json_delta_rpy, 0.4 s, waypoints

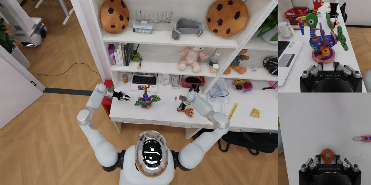R 524 -354 17, 3 17 -99, 96 -28 -2, 36. L 585 153 141, -1 -83 -55, -100 1 1, 28. Camera -86 42 1442, 49 1 -87, 0 -100 -1

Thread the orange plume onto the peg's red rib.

{"right": {"position": {"x": -0.1, "y": 20.0, "z": 40.0}, "rotation": {"roll": -5.5, "pitch": -5.0, "yaw": 7.9}, "grip": 0.00}, "left": {"position": {"x": 0.7, "y": 0.1, "z": -0.1}, "grip": 0.28}}
